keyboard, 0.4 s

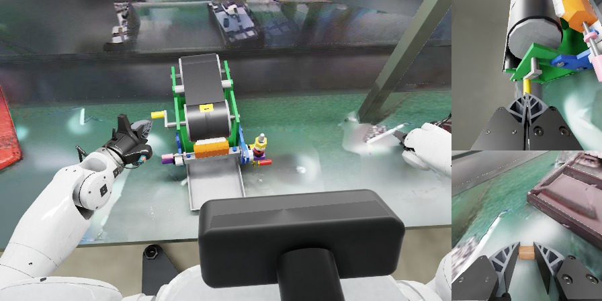R 594 859 507, 42 78 47, 75 0 -66, 25. L -207 696 490, 37 33 87, 6 93 -37, 0. Camera 872, 0 87 50, 100 0 0

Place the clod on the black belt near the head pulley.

R> a1 r17 s1 x25
